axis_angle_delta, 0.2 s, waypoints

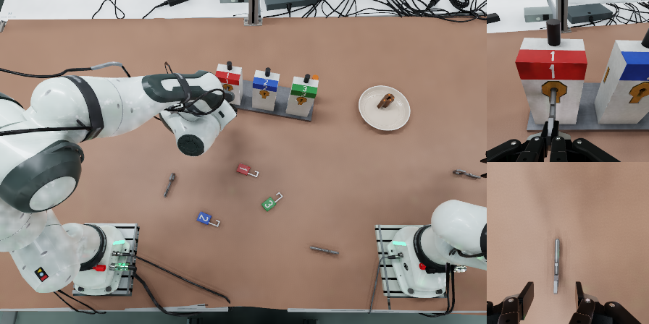R 246 -766 97, 1 6 -100, -97 24 0, 52. L 489 117 130, 75 -18 -64, -22 -98 2, 7. Camera -43 32 1043, 32 2 -95, 0 -100 -2

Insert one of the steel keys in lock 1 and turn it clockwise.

right position: 0.1 0.0 0.1; rotation: 0.95 -0.08 0.30 0.6; gripper: 5.2
left position: 0.7 -0.1 0.0; rotation: 0.78 -0.11 -0.61 0.8; gripper: 0.0
